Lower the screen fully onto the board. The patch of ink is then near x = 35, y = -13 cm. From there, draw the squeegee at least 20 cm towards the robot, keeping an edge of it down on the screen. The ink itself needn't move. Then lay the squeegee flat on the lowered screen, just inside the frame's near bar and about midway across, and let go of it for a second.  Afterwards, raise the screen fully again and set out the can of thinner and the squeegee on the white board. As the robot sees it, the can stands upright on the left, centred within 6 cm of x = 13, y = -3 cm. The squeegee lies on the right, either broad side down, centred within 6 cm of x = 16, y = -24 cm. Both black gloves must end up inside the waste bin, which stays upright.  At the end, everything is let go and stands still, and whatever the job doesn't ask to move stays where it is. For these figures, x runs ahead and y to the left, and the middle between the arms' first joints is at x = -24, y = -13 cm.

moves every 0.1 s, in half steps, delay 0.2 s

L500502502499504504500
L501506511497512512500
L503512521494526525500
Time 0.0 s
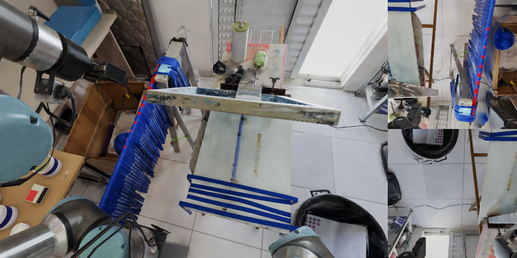C557 R600583301512587547403499526088 L434585343512588546403500525088

L504518534491540537500
L506522543486554548500
L506526549482562553500
L506528549480566553500
L507526545482560547500
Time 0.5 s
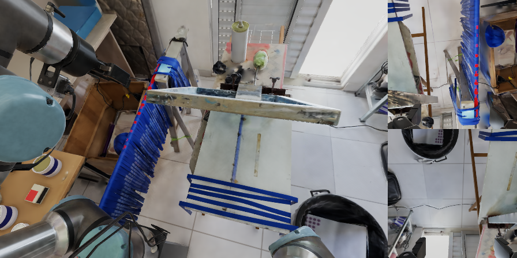C557 R600583301512587547403499526088 L434588346506591541409488540088

L505522536484548537500
L504514526490532524500
L502508515494520515500
L502504509496510507500
L501500504499506504500
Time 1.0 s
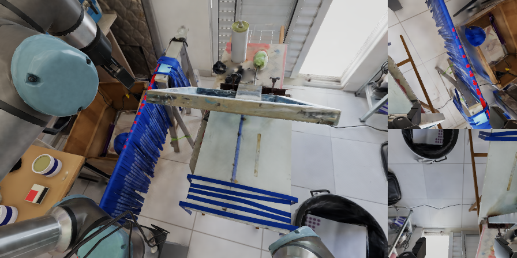C557 R600583301512587547403499526088 L435591352496594533428474564088

hold
hold
L503500503498504501500
L505500503495510503500
L509502506492516506500
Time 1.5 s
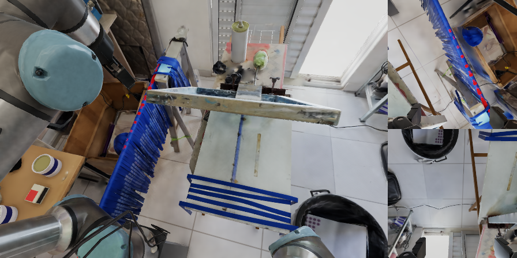C557 R600583301512587547403499526088 L435592353494595532431473567088

L515504508490524508500
L516506510487532511500
L522508512484538513500
L525510515482546514500
L527512517478552515500
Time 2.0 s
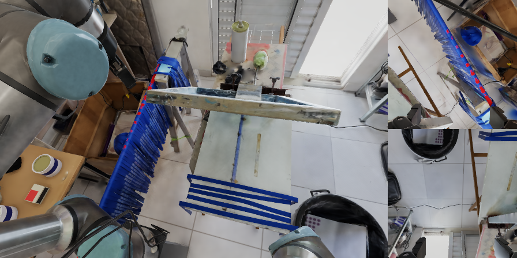C557 R600583301512587547403499526088 L436592354494596529439474575088

L530514518475558516500
L534516521473564516500
L536518521469568515500
L537520524467572514500
L539522524466576514500
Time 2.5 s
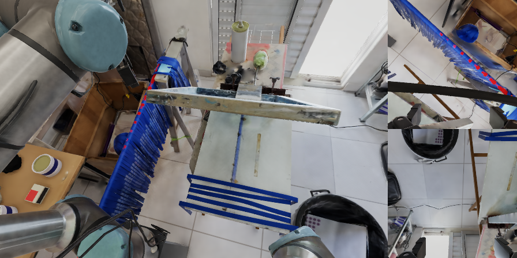C557 R600583301512587547403499526088 L441594356493598519465479591088

L541526525464580512500
L543528525463582509500
L545530526461584507500
L545532528460586504500
L545532528459588500500
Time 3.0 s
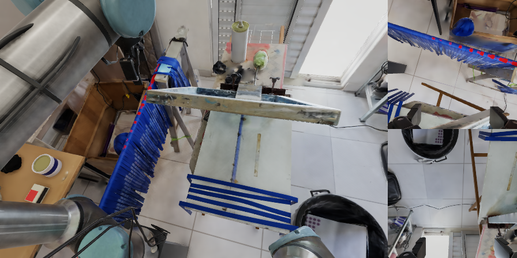C557 R600583301512587547403499526088 L447597360490599505505496600088

L545534528457588497500
L545536528458586494500
L545538526457586491500
L543538525457584489500
L541540525458582485500
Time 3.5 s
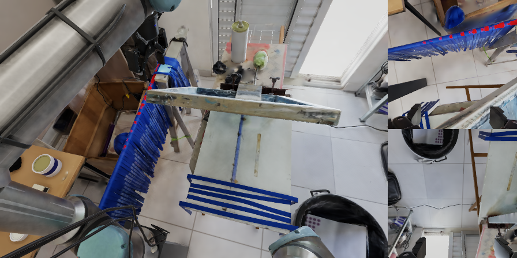C557 R600583301512587547403499526088 L453602365488599488549516586088

L541540525459578483500
L540540522459574481500
L538540522462570480500
L536540520462566478500
L532538519464562479500
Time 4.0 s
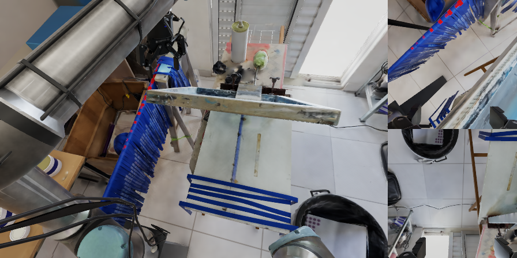C557 R600583301512587547403499526088 L460608368486595472581527552088

L530536518467558477500
L527534515470552478500
L525532515472548479500
L522528512476542481500
L520526511478536482500
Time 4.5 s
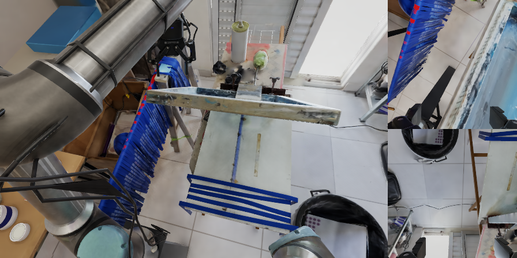C557 R600583301512587547403499526088 L465614371486590460596523518088

L516522508481528485500
L513518507485522488500
L509512504490514491500
L505508503493508494500
L502504500497504497500
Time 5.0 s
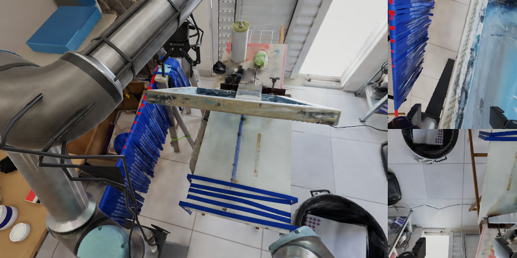C557 R600583301512587547403499526088 L468617373485587453599516498088

hold
hold
hold
hold
L497512495499504498467
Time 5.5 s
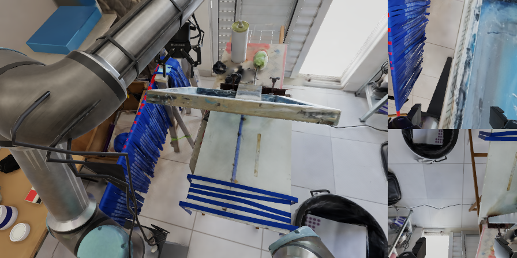C557 R600583301512587547403499526088 L468618373485586452599514495088

L497522489497508495467
L495526486498512493467
L494532482498514491490
L495532480498516491481
L495532480498516491500
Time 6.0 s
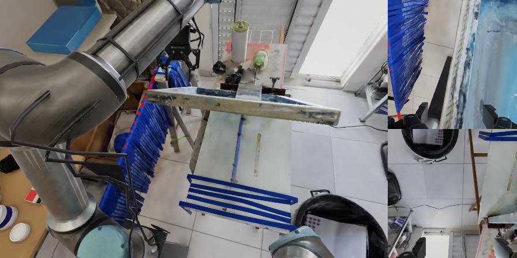C557 R600583301512587547403499526088 L468620372485586451599512492065

L495534478498516491500
L496536476498516491500
L497532479498516491500
L498524483500512494460
L499514489499508496460
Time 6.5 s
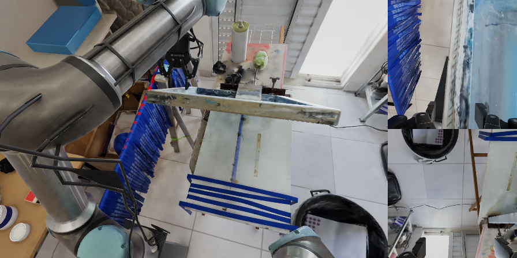C557 R600583301512587547403499526088 L467626369485586451598508484055

L500506494500504498460
L501502496
L501500496500502498460
L499498498500502500464
L499498498500502500464
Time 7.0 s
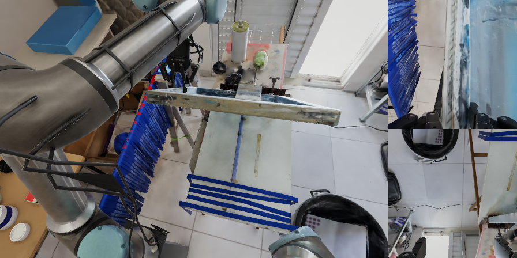C557 R600583301512587547403499526088 L467628368486586451598505480036

L499498498500500500464
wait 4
L496506491504500499490
L494516482509500498490
L492524475513500497490
L491528471515500498490
